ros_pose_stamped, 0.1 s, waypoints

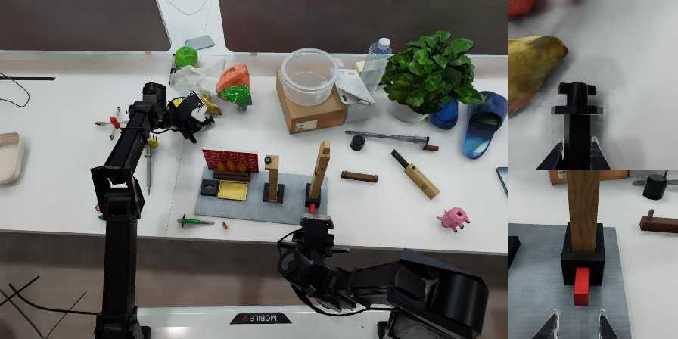R 263 -135 48, 92 -13 -37, -14 -99 1, 25. L 610 185 18, 37 -57 -74, -87 -50 -5, 17. Camera -20 -14 863, 48 3 -88, -2 -100 -4
right_pose: {position: {x: 0.2634, y: -0.1352, z: 0.0479}, orientation: {x: 0.827, y: -0.052, z: 0.558, w: 0.044}}
right_gripper: {position: 0.0252}
left_pose: {position: {x: 0.6103, y: 0.1847, z: 0.0176}, orientation: {x: 0.802, y: -0.475, z: 0.325, w: 0.162}}
left_gripper: {position: 0.0174}

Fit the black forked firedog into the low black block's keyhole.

right_pose: {position: {x: 0.2637, y: -0.1354, z: 0.0480}, orientation: {x: 0.827, y: -0.052, z: 0.558, w: 0.041}}
right_gripper: {position: 0.0262}
left_pose: {position: {x: 0.6053, y: 0.1848, z: 0.0276}, orientation: {x: 0.800, y: -0.477, z: 0.326, w: 0.163}}
left_gripper: {position: 0.0003}
